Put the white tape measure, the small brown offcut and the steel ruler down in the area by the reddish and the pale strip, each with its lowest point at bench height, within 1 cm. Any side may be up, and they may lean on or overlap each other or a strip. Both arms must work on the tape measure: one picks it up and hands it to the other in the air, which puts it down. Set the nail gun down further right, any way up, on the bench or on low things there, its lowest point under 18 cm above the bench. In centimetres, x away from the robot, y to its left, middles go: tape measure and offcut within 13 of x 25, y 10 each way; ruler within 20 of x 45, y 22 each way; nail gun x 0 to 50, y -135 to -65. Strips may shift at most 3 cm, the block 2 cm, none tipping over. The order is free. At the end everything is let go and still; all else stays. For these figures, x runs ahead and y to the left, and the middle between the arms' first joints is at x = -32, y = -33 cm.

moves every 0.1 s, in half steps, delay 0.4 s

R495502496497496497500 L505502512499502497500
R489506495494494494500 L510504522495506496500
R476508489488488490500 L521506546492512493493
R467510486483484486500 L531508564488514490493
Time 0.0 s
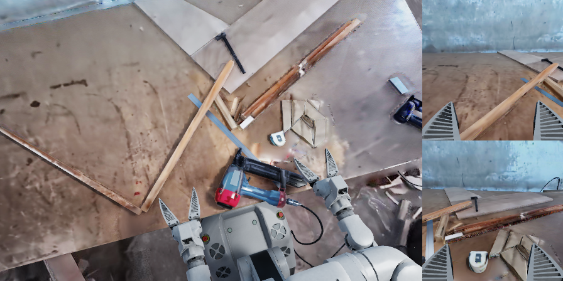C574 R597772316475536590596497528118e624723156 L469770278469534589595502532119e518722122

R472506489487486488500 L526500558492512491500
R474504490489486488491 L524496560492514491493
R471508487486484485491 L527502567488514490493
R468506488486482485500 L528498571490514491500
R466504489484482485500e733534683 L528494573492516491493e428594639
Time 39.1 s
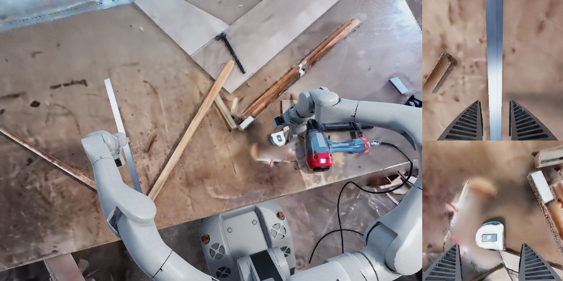C574 R579796344495600499470500595092e643676301 L400806337490595530406501467042e457682261

L496496499
hold
hold
hold
hold
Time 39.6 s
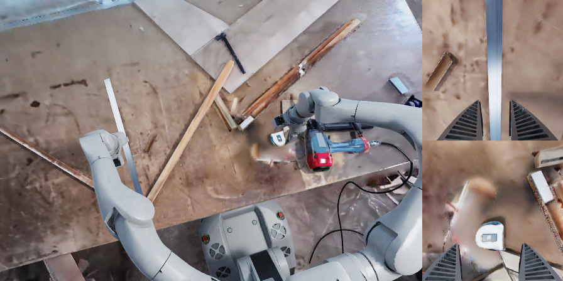C574 R579796344495600499470500595092e643676301 L399804337490595530406501467042e456681260

hold
hold
hold
R500514500
R500526500500502500500
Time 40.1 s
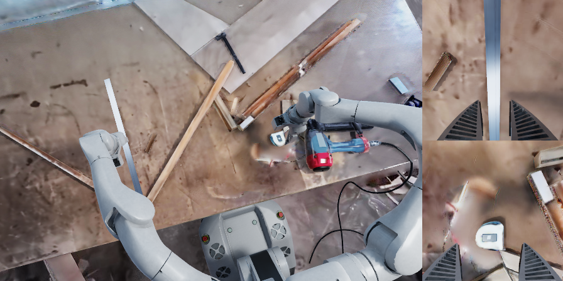C574 R579797345495600499470500596092e643677302 L399804337490595530406500467042e456681260

R500548500500504500500
R500558500500504500500
R499552496
R497542495498502499500
R494536498
R494530498
R492524498e502524501
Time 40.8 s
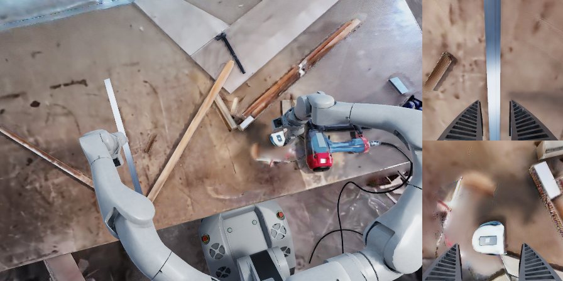C574 R580807345496600499473499596092e642682303 L399804337490595530406501467042e456681260

R492518498e502522501
R504518495
R503510499
R499508504
R497510503
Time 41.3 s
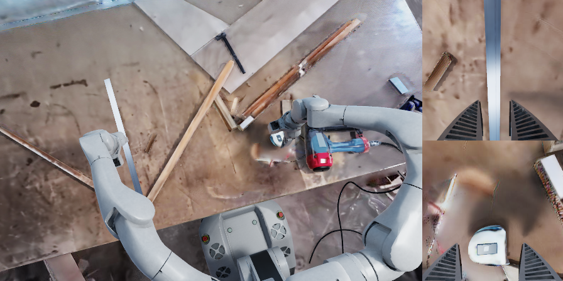C574 R579814344495600499474500597092e641687304 L399804337490595530406501467042e456681260

R495510503
R493510502
R492506504
R493502502
R493498502
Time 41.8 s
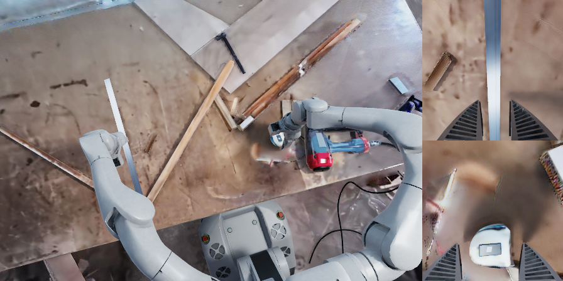C574 R580817344496600498475501597092e641689304 L399804337490595530406501467043e456681260

R493498502
R493498502
R493498502501498503494
R496498501501498503494
R496498499500500500488
R498498499500500500488
R500498500500500500488
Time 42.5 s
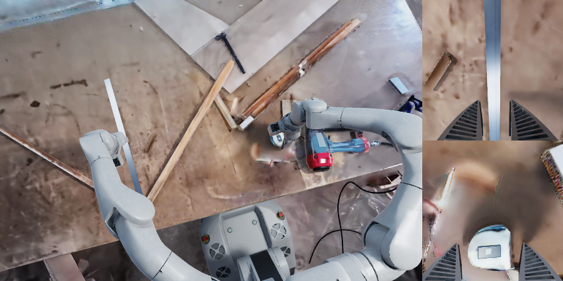C574 R579818345496600499474500597090e641690304 L399804337490595530406501467043e456681260

R502500501500502500488
R502500501500500500488
R502500501500500500488
R502500501500500500488
R500500500500500500494
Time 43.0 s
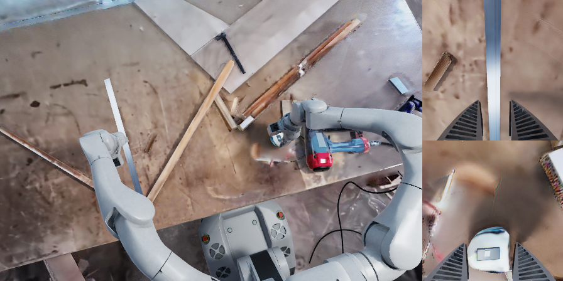C574 R579818345495600499474500596065e641690304 L399804337490595530406501467043e456681260

R500500500500500500494
R500500500500500500494
R500500500500500500504
hold
hold
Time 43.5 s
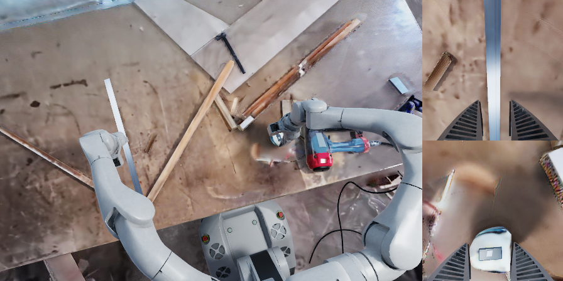C574 R579818345495600499474500597064e641689304 L399804337490595530406501467043e456680260

R500488500 L514494496501502496500
R500476500 L525490493500502492500
R499456496499500502500 L541476490503502484506
R497444495499500504500 L557470484505504478506
R497448497499502504500 L551470484504504480500
R490458493496502511500 L551470482504502480507
R482462484493500517500 L558468480503502478506
R478464483492500519500 L563466480503504476500
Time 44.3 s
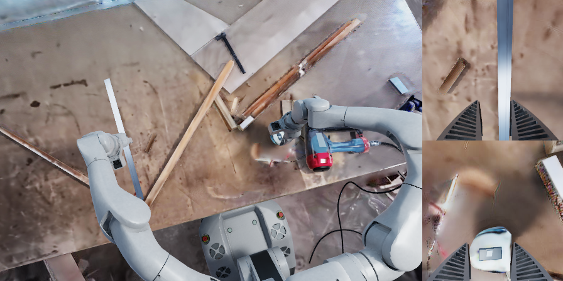C574 R578809344493600499473499596064e644686302 L409800334502595532406513470047e453675256

R476468482493500523500e542514473 L560466481503504478506
R471470479492500525500e547522469 L563468480503504478506
R471472479492500525500 L562468481503504476500
R472476475492500527500 L561468479503504476506
R470474476492500527500 L561470477503502478506e476492463
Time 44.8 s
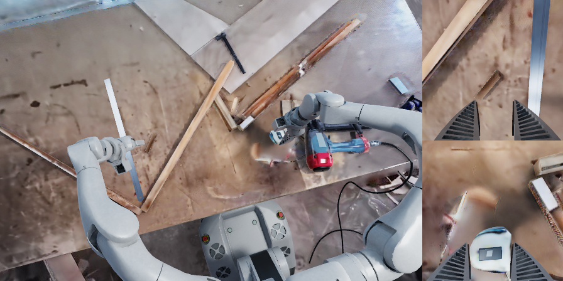C574 R574800342480598494474500596064e650684298 L423794330520592534408530473054e448669249

R470474476492500527500 L563470480503502478500e476494463
R469472478492500527500 L561470477503504476506
R471472479492500527500 L563470478503504476506
R472472481492500525500 L564468482505504476500
R472474481492500525500 L566466483505504476506
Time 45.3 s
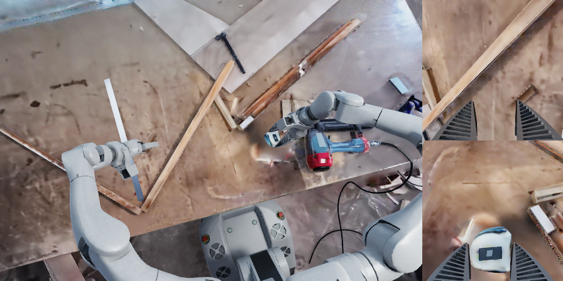C574 R566793336457589488473500596064e660690290 L441786325541584535417550477063e444666242

R470472480492500527500 L566466483503504476505
R472474481492500527500 L564466482503504476500
R472474481492500525500 L564468482503504476506
R472474481490500524500 L565468480503504476506
R472472481490500524500 L565470480503504476500
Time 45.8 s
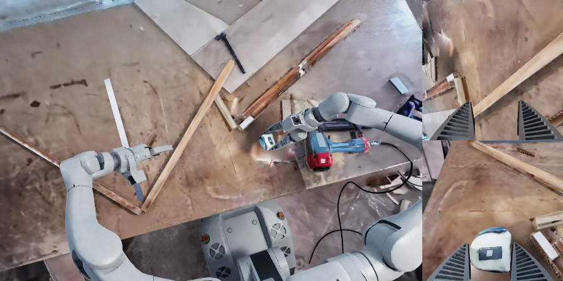C574 R559787331440578483473500596064e664694286 L456779321558574535427566482071e441667237

R474474482492500525500 L567470481503504476506
R473474479492500527500 L567470481503504476506
R473474479492500525500 L566468483505504476500e484520472
R475476480492500525500 L566468483505502476506e484524472
R473474479492500527500 L565478472501502475506
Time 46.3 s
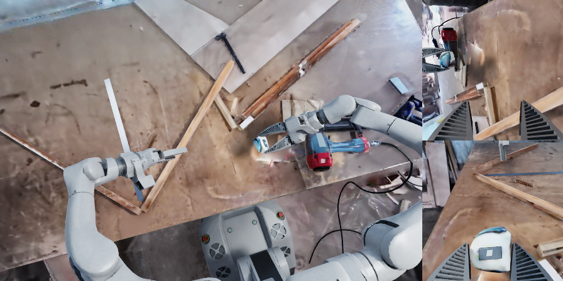C574 R552780327425562478472501596064e666698283 L473772316573559535441580486078e438668232

R473476479492498525500 L566474476501504475500
R473476479492498525500 L565470480503504476506
R471474479492498525500 L566468483504504474506
R474476477492500525500 L566468483504504474500e490532484
R470474476492500527500 L567472481503504476505e489534482
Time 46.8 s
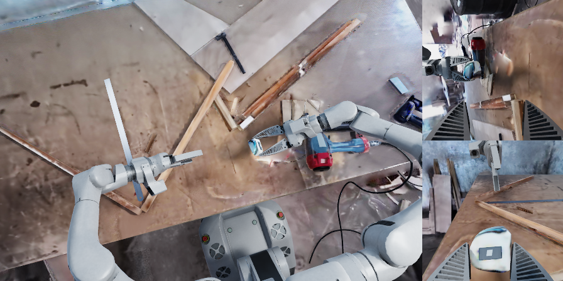C574 R545773322413542474472500596064e666703282 L489764311584542533459591491085e435672228

R468472475491498529500 L566482470499504475505
R474478477492498525500 L555480479500502479500
R472478475490498524500 L539482489502502486500
R470474474490498526500 L527486494501500490500
R474478477493498523500 L520490496500500492500
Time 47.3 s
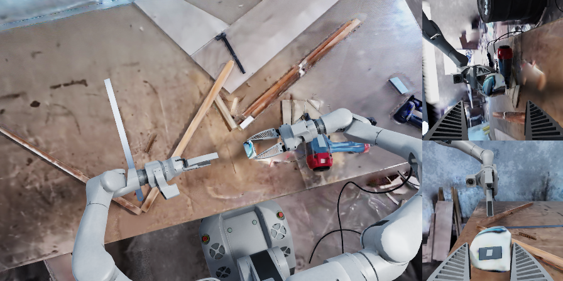C574 R537764317405516472472500596064e663710283 L507755306593520530480598495094e434678226

R479484481494498519500 L511494497e497514491
R482486484495500517500 L504498499e495514490
R484488485496500513500 L500508494
R487490488496500511500 L501506496
R490490493497500510500
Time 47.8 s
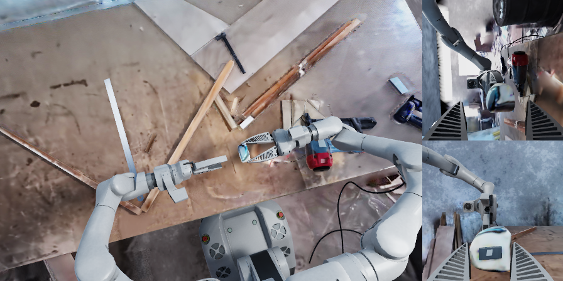C574 R531758313404497471471500596064e659717285 L513752305594514530487599497094e433680225

R492494493498498508500
R491492495498498508500
R491492495498500508500
R492492493498500508500
R493492496 Le497510491
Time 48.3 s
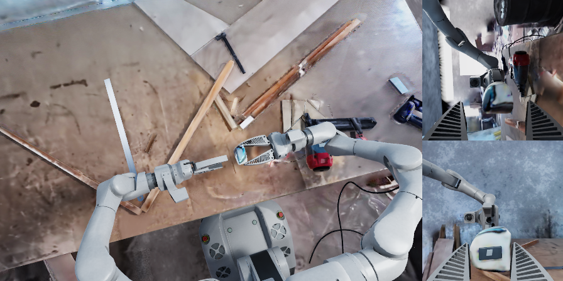C574 R529756311405488471471500596064e656722285 L513753305594514530487599496094e433682224

R497496497 Le497510491
L498510493
hold
L499494504
L499496502
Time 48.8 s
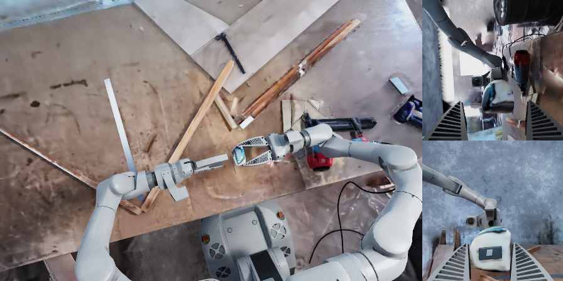C574 R527755310406484471471500596064e654724286 L513753305594514530487599496094e433682224

hold
hold
hold
hold
L510502503
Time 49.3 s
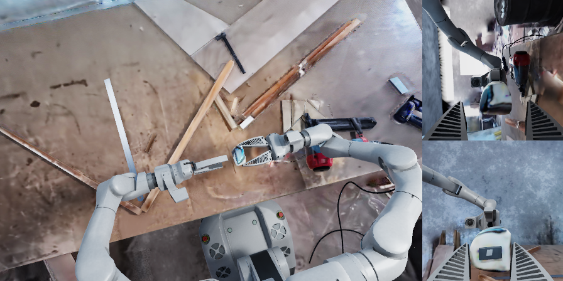C574 R527755310406483471471500596064e654724286 L513753305594513530487599496094e432683223

L517502505
L538502514
L547504517
L540504512
L532504510
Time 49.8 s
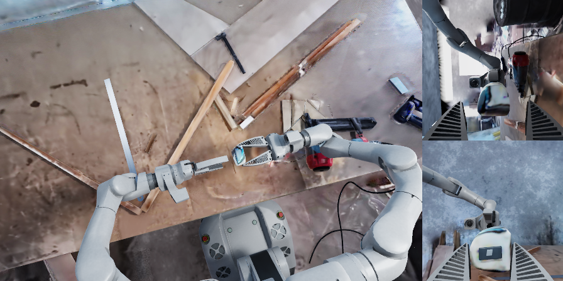C574 R527754310406483471471500596064e654724286 L514753305594514530487599496094e432683224

L529504509
L527504508e501512504
L523504507e501512503
L517504505
L513502506
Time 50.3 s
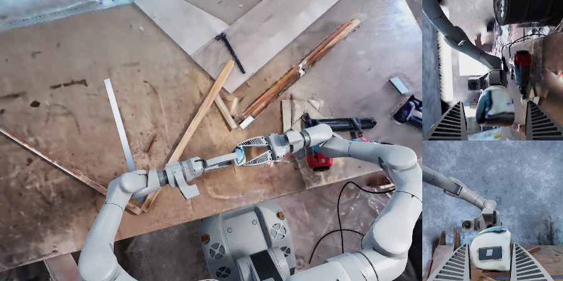C574 R527754310406483471471500596064e654724286 L524754308594514530487599496094e433684226

L509498505
L509498505
L510498507
L513500506
L513500506
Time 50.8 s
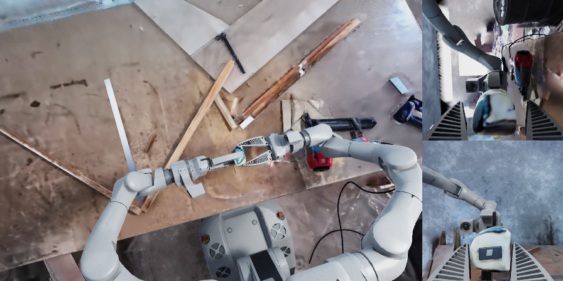C574 R527754310406483471471500596064e654724286 L527755309594514530487599496094e433685227

L507498504
L503498503
L501498504
L501498504
L501498504500500500494
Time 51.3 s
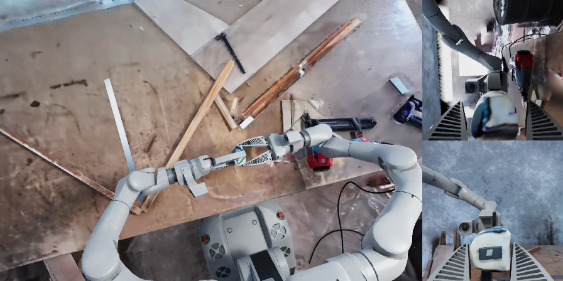C574 R527754310406483471471500596064e654724286 L529756309594514530487599496094e434686228

L501498504500500500494
L499498504500498500488
L499498502500498500488
L500498500502500501488
L500500500502500501488
L500500500500500500488
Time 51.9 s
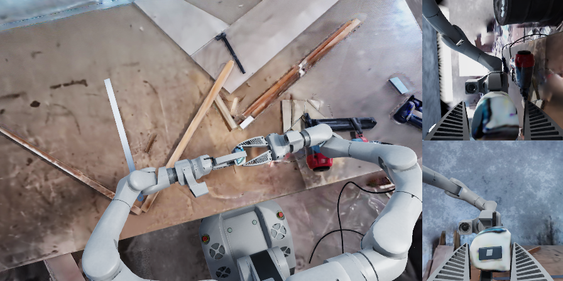C574 R527754310406483471471500596064e654724286 L529756310594514530487599496083e434686228

L500498500500500500488
L500500500500500500494
L500500500500500500494
L500500500500500500494
L500500500500500500504
